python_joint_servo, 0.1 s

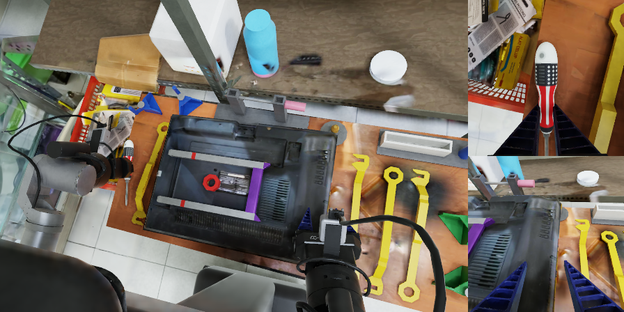R joints 46 -22 13 -142 -12 31 -86, 243 -214 145, 79 15 -59, 13 -99 -8, 56. L joints 5 23 3 -109 18 79 73, 291 345 19, 30 8 -95, 22 -98 -1, 19. Camera 179 -173 854, 22 23 -95, 18 -96 -20
right.servo_j([0.811, -0.392, 0.228, -2.473, -0.201, 0.533, -1.500])
right.gripper.move(0.056)
left.servo_j([0.091, 0.400, 0.050, -1.907, 0.312, 1.380, 1.275])
left.gripper.move(0.019)

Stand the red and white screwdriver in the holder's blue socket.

right.servo_j([0.708, -0.519, 0.174, -2.437, -0.374, 0.549, -1.437])
left.servo_j([0.089, 0.429, 0.076, -2.030, 0.362, 1.476, 1.274])
left.gripper.move(0.000)
